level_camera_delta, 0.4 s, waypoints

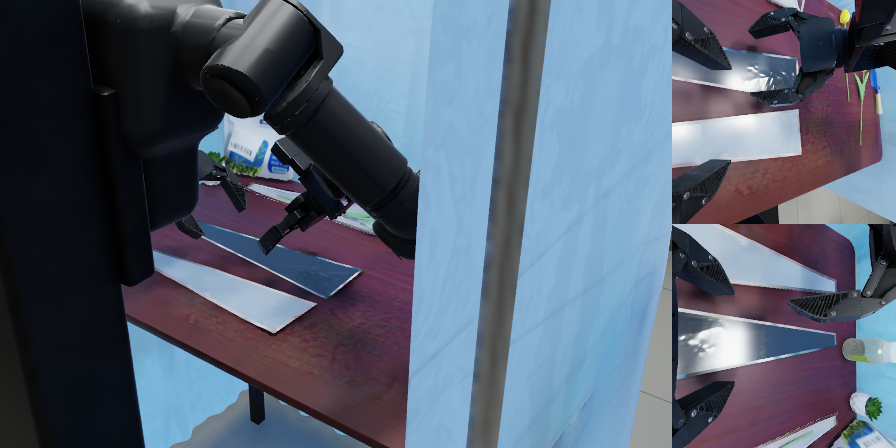R -110 787 1407, -51 77 39, 60 -1 80, 108. L -199 736 1350, 54 77 -34, -61 7 -79, 108. Camera 831, 0 47 88, 100 0 0

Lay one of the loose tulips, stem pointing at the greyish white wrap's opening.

R503488501500500500499 L497503503495500505500
